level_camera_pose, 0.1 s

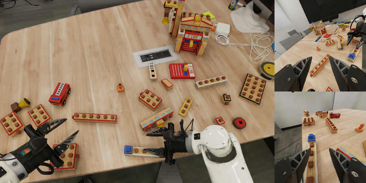R 49 681 170, -84 52 12, 17 5 98, 50. L -219 529 181, 53 41 74, 68 32 -66, 50. Camera 744, 0 86 51, 100 0 0
R512670293416552512517505598050 L445632295553541574568532434050

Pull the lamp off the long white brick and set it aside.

R512672288424565506509502600049 L456641293561558555548528417050
